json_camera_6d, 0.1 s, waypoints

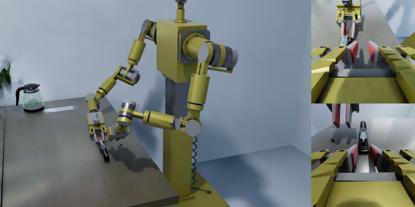R -302 201 1942, 27 68 -68, -96 10 -28, 28. L -220 185 1868, -25 31 92, 95 -12 29, 25. Base. Camera 872, 0 -94 -34
{"right": {"position": [-0.302, 0.201, 1.942], "rotation": [0.118, -0.728, -0.676, -0.956, 0.102, -0.276], "gripper": 0.028}, "left": {"position": [-0.220, 0.185, 1.868], "rotation": [-0.196, -0.945, 0.263, 0.950, -0.115, 0.292], "gripper": 0.025}, "base": [0.000, 0.000, 0.000]}

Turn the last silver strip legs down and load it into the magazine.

{"right": {"position": [-0.301, 0.201, 1.942], "rotation": [0.120, -0.723, -0.680, -0.954, 0.105, -0.279], "gripper": 0.017}, "left": {"position": [-0.212, 0.185, 1.874], "rotation": [-0.157, -0.976, 0.153, 0.948, -0.106, 0.301], "gripper": 0.026}, "base": [0.000, 0.000, 0.000]}
